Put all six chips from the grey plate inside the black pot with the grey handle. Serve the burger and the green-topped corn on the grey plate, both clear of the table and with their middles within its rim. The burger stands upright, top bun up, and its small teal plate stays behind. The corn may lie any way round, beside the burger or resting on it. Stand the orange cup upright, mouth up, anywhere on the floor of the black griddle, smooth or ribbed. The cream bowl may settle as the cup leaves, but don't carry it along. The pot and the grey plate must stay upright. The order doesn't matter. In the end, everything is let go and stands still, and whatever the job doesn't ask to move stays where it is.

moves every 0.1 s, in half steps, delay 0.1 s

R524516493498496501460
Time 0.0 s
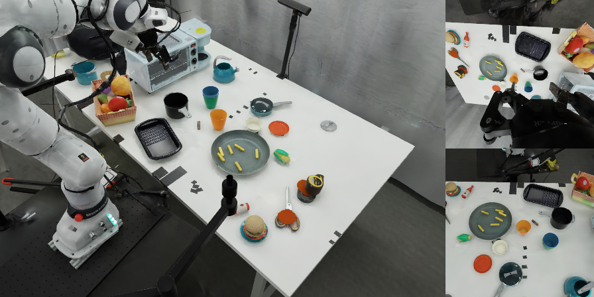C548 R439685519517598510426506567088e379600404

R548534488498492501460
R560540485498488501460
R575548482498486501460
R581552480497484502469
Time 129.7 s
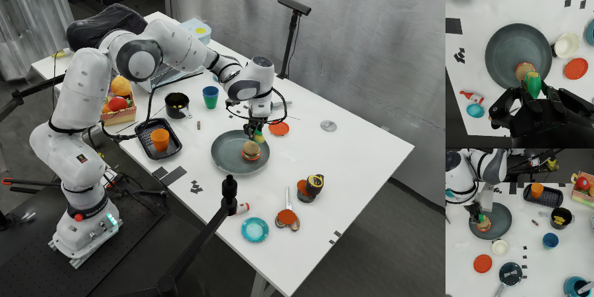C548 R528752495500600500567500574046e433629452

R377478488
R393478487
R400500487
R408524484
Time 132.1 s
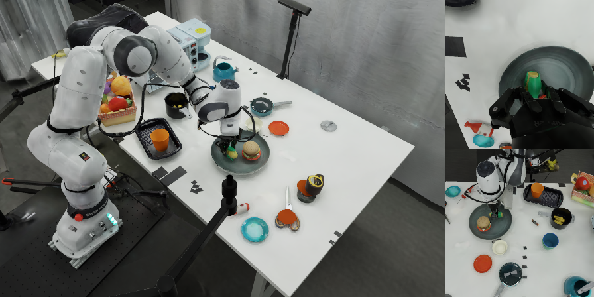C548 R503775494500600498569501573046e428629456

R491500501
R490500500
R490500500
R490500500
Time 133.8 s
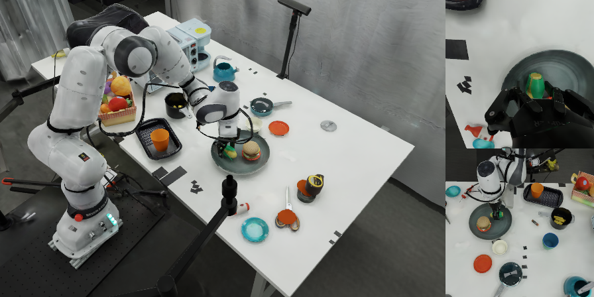C548 R501776494499600500568501573066e428629456

R508494501
R504498499
hold
hold
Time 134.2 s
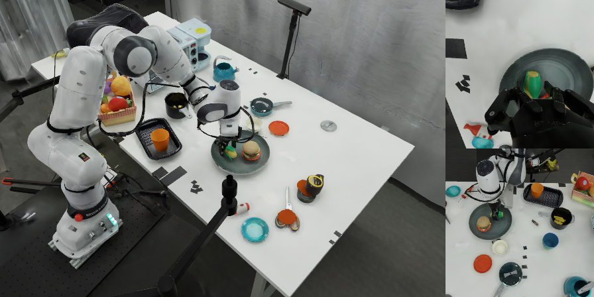C548 R502775494500600500569500573066e428628455

R497466500
R499430498
R497386500498500501522
R492352499500502503522
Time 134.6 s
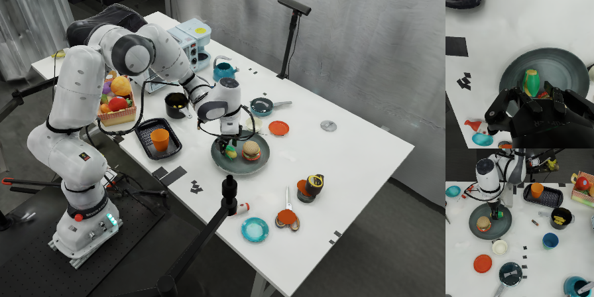C548 R503771494501600499567500574067e427626454

R488350496501504502519
R481360494502504503510
R479410490
R478454489498506504500
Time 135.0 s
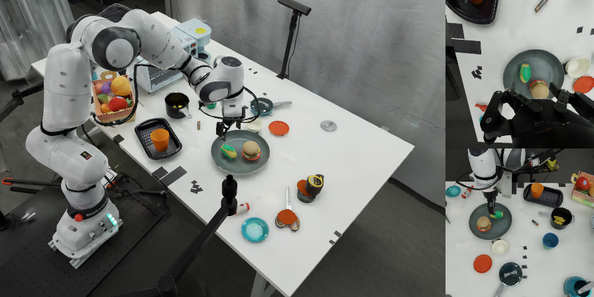C548 R505750495501600501566499575088e421617447

R479488488497506502500
R483506490496506501500
R487508492496504501500
R491506494
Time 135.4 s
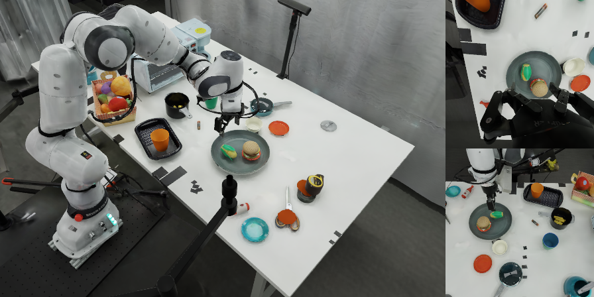C548 R503746495500600501567500574088e418614444

R495502496
hold
hold
hold
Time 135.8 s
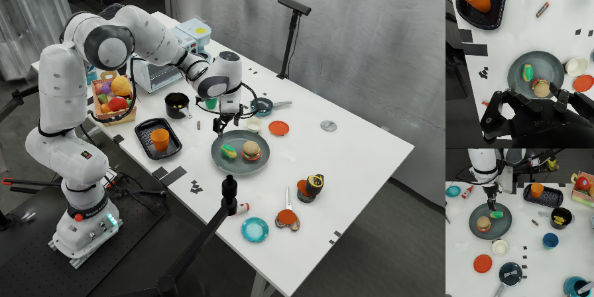C548 R502747494500600499568501573088e418614444

hold
hold
hold
hold
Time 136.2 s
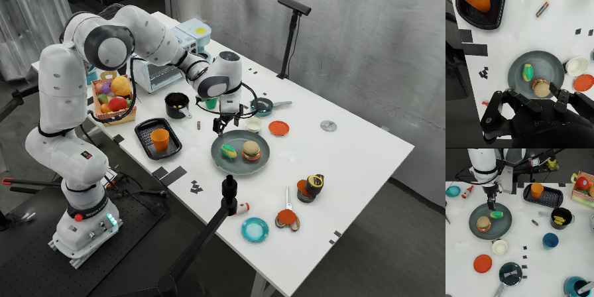C548 R502747494500600499568501573088e418614444

hold
hold
hold
hold
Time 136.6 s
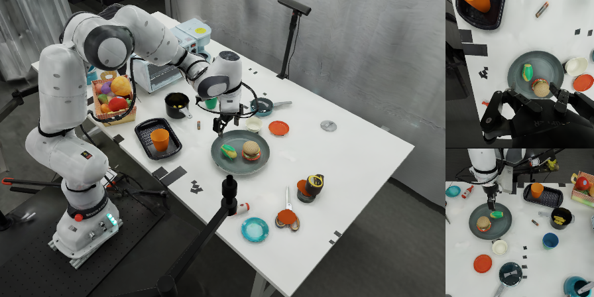C548 R502746494500600499568500573088e418614444

hold
hold
hold
hold
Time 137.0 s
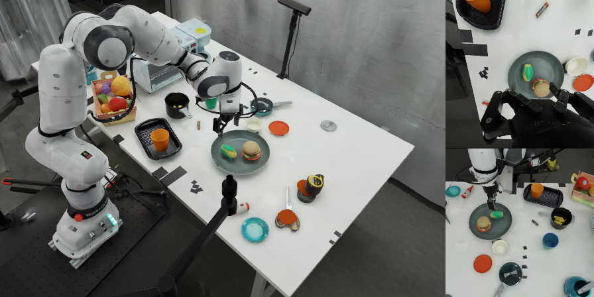C548 R502746494500600499568500573088e418614444

done
